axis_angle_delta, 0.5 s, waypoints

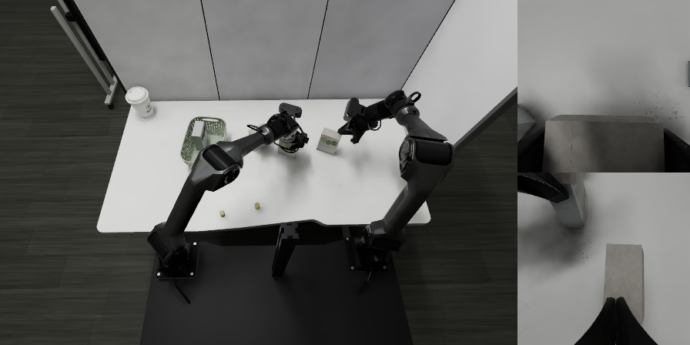R 395 -266 147, 25 54 -80, 93 -38 4, 0. L 405 -82 98, 42 -18 -89, -39 -92 0, 74. Camera -197 49 934, 48 -1 -88, -3 -100 -1

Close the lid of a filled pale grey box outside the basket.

right position: 1.8 0.3 -1.9; rotation: 0.05 0.79 0.62 1.7
left position: -0.1 0.1 8.5; rotation: -0.72 -0.57 -0.39 7.1; gripper: 7.1
